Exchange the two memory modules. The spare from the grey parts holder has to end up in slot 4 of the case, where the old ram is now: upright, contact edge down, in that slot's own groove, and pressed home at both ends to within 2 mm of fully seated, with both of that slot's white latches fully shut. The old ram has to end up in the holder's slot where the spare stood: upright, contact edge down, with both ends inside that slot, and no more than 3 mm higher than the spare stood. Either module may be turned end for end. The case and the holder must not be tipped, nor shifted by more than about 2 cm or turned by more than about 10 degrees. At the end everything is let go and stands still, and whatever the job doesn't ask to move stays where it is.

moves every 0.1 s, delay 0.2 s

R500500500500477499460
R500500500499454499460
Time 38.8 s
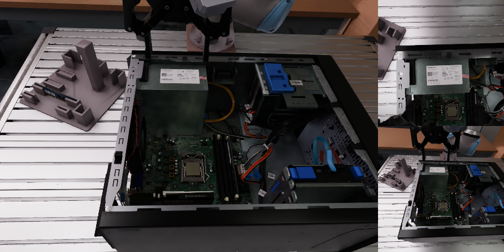C552 R497565335501600503600499497087

R500500500499438499460
R500500500499439499460
R500500500500439499465
R500499500499439498475
R500499500499438498485
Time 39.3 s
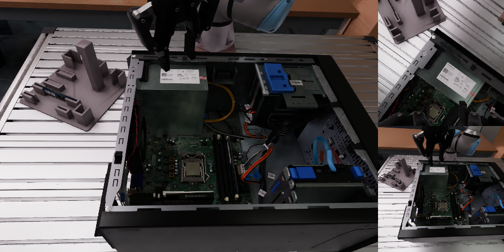C552 R497565335501600503575497566042

R500499500499438498500
R500500500499462500500
R500500500499485500500
hold
hold
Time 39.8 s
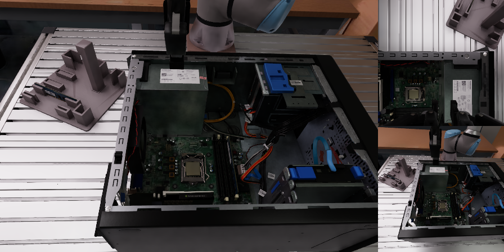C552 R497565336501600503501497600022

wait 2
R506502489499500501500
R521507463496500501500
R544514433491499502500
R565520418488499501500
R573521425489499500500
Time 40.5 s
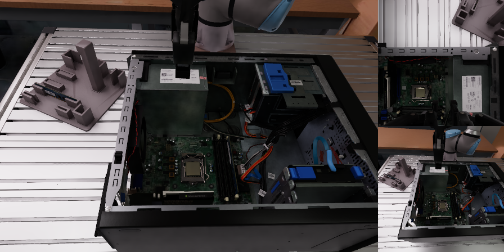C552 R504568324500600497501503600022

R557515449492500499500
R529507477496500499500
R508502494
hold
hold
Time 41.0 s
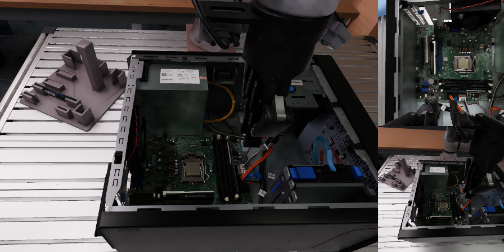C552 R525573303500599486500514599022

hold
R499511496
R498537489
R497568483
R498587483
R500584489
R501560495
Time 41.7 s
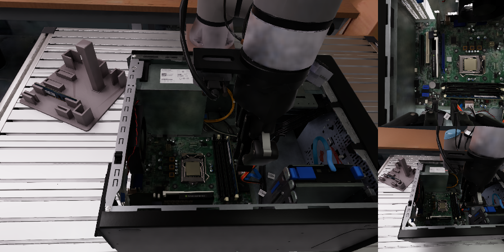C552 R524594298500599486500514599022

R501528499
R500507500
hold
hold
hold
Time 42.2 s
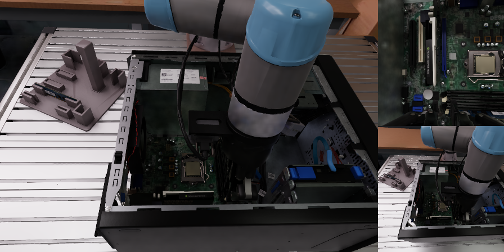C552 R524609297500599486500514599022

hold
R500505499
R500510499
R500513500
R501512500
R502509500
R504507500
R503503499
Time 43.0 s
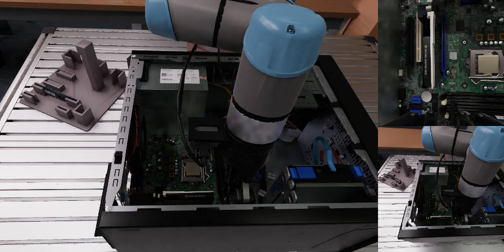C552 R524613296500599486500514599022

R502502498
R501501497
R501501497
R501501497
R501501497
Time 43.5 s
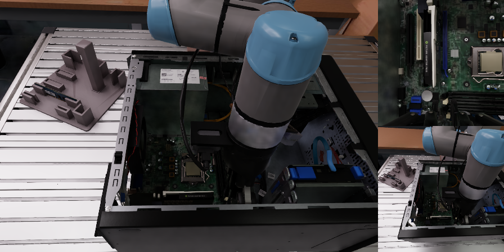C552 R525614296500599486500514599022

R501501496
R501501496
R501501497
R501500498
R501500498
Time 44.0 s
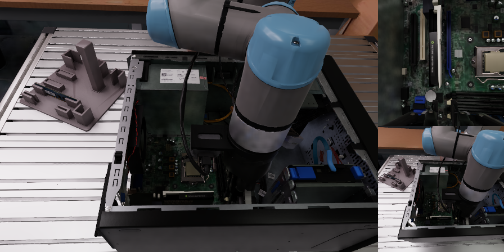C552 R525614294500599486500514599022

hold
R499499500
R498497502
R497492504
R498489505
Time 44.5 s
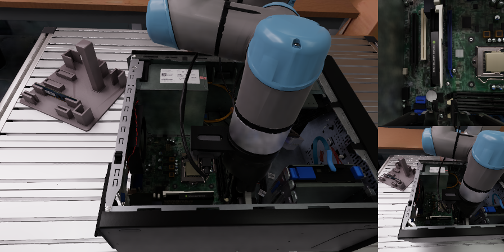C552 R525614294500599486500514599022

R499486505
R499486504
R499490503
R499496501
hold
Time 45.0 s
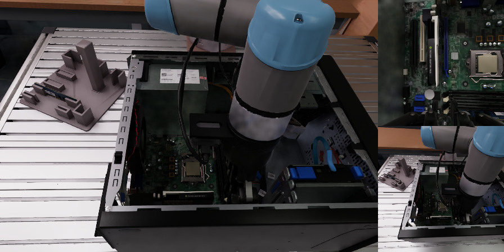C552 R524608296500599486500514599022

hold
hold
R500500505501508499489
R501500511501516499489
R501500515502522498489
R502500515502522499500
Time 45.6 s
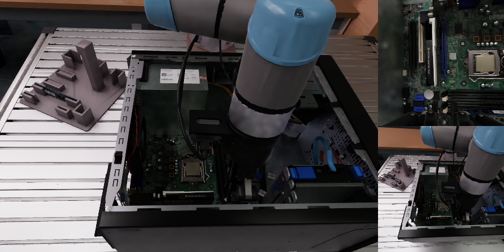C552 R524608298500599487509513599012

R501500515502522498500
R501500515502522499500
R501500515502521499500
R501500515502521499500
R502500515501521498500
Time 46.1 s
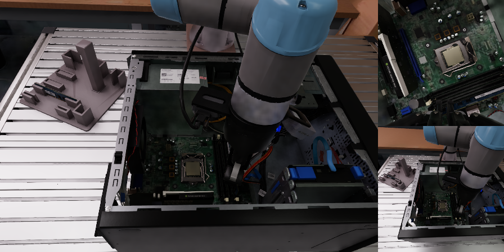C552 R524608304498599490540510591011

R502500515501522498500
R501500515502522499500
R501500515502522499500
R501500515502522499500
R502500515501522498500
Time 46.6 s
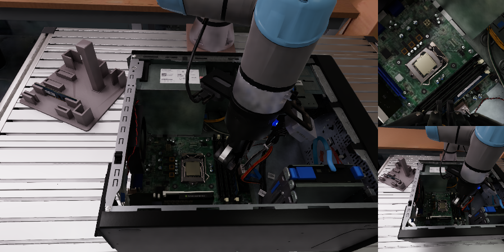C552 R525608311497600493569507572011

R501500515502522498500
R501500516502522498500
R501501515502521499500
R502501515501521499500
R502501515502522499500
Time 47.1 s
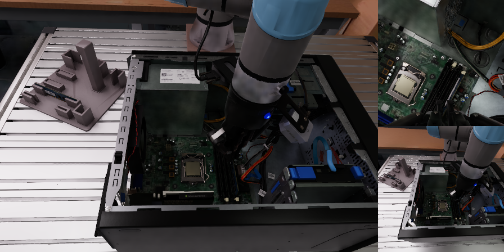C552 R526608318498600497591503541011

R501500515502522498500
R501501514502521498500
R501502513501520499500
R501506510501513499500
R500509507500506500500
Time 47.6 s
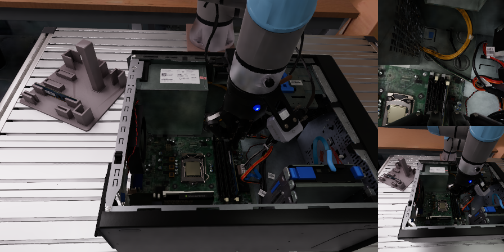C552 R526609325500600500600500508011

R500510504
R500510504
R500507503
R500507503501500500493
R500506503501499500493
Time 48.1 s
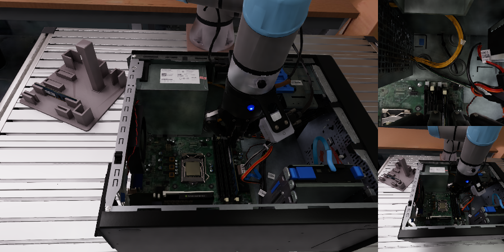C552 R526613327500600500600500503011

R500505503500499500493
R500503503
R499501503
R499500503
R500500504
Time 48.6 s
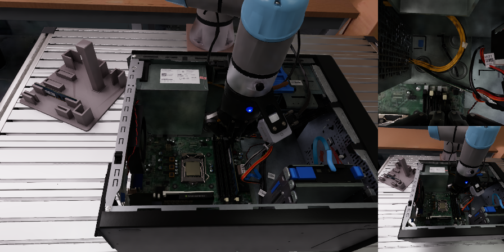C552 R526614328500600500600500504004

R500500504
R500500504
R499500504
R499500504
R499501504
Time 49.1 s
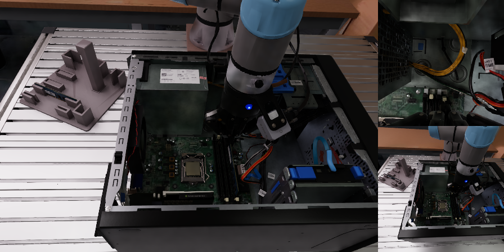C552 R526614329500600499600500504004

R500501504
R500501503
R500500502
hold
R500500501
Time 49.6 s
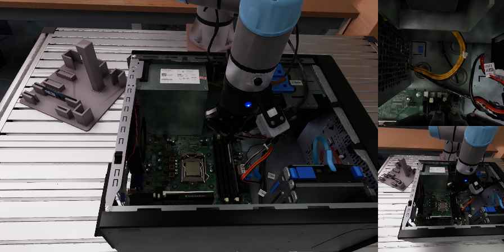C552 R526614331500600500600500504004

R500499499
hold
R500499497
R500499497
R500499497
R500499497500501500514
R500498497500501500508
R500498496500500500508
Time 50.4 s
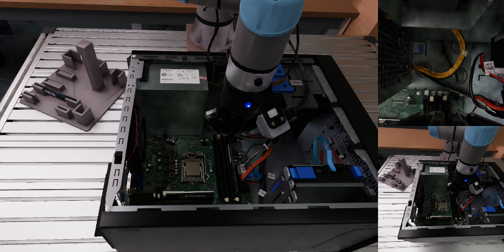C552 R526614330500600500600500503004

R501498497
R501499497
hold
hold
hold
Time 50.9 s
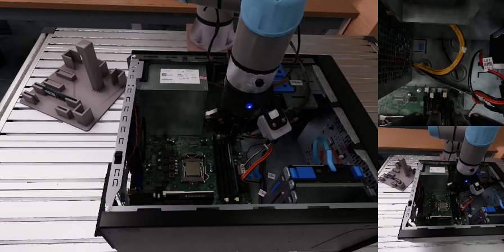C552 R526613329500600500600500503012

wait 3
R500500485
R501502459
R502504449
R502504468
R501502491
hold
hold
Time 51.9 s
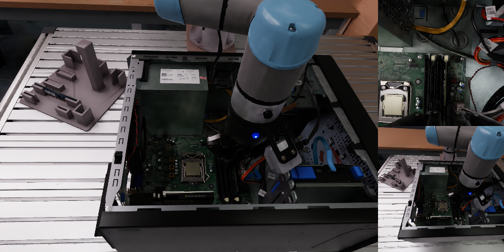C552 R527614315500600500600500504012

hold
R500500501500500500488
R500500501500500500488
R500500500500500500488
hold
hold
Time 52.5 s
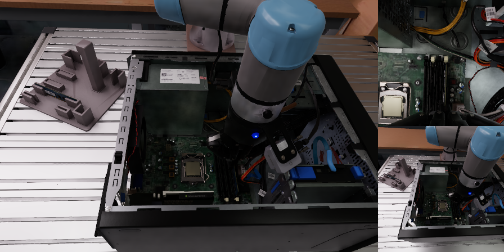C552 R527615315500600500600500503003

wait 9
R500499499
hold
R500498499
R500497499
R500496499501500500497
R500495498502500500497
R500495499
